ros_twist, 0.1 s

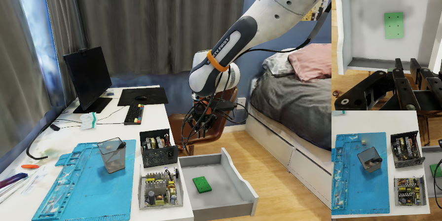R 567 30 115, -1 -1 -100, 25 97 -1, 15. Camera -1 456 535, 83 -38 -40, -43 -90 -2

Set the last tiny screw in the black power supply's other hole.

twist: {linear: {x: -0.014, y: -0.039, z: -0.136}, angular: {x: 0.03, y: 0.02, z: -0.01}}
gripper: {position: 0.014}
